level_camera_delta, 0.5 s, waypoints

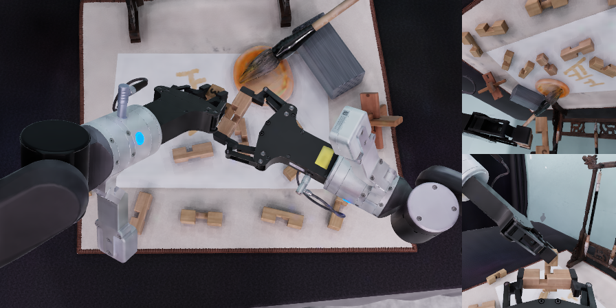R -7 677 269, -87 0 50, 50 1 87, 61. L -41 653 287, 50 66 56, -84 23 48, 17. Camera 860, -2 95 31, 100 2 0

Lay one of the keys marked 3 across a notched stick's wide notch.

R500500500500500500459 L506496496500500500483
